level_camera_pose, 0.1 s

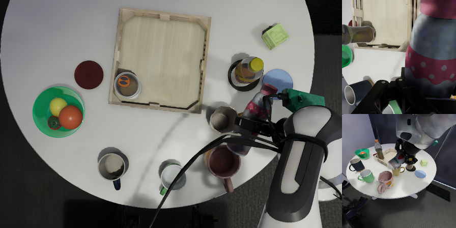R 207 899 27, -55 80 24, 81 58 -10, 58. Camera 1078, 1 100 5, 100 -1 0
R552725257445580524581558490058

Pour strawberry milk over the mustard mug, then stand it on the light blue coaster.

R558723263458580543588547499018
